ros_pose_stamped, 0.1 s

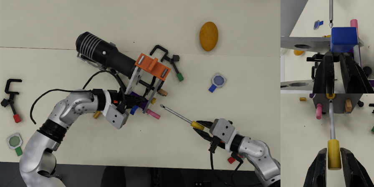R 238 -155 106, 42 76 -50, 88 -48 1, 16. L 302 25 124, 13 -86 -48, -61 31 -73, 8. Camera 144 13 840, 25 1 -97, 3 -100 0
right_pose: {position: {x: 0.2376, y: -0.1547, z: 0.1061}, orientation: {x: -0.744, y: -0.443, z: -0.434, w: 0.251}}
right_gripper: {position: 0.0156}
left_pose: {position: {x: 0.3024, y: 0.0247, z: 0.1241}, orientation: {x: 0.312, y: -0.803, z: 0.495, w: 0.111}}
left_gripper: {position: 0.0078}

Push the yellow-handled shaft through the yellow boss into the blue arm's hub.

right_pose: {position: {x: 0.2374, y: -0.1546, z: 0.1060}, orientation: {x: -0.743, y: -0.443, z: -0.434, w: 0.251}}
right_gripper: {position: 0.0000}
left_pose: {position: {x: 0.3085, y: 0.0193, z: 0.1211}, orientation: {x: 0.303, y: -0.807, z: 0.495, w: 0.108}}
left_gripper: {position: 0.0000}
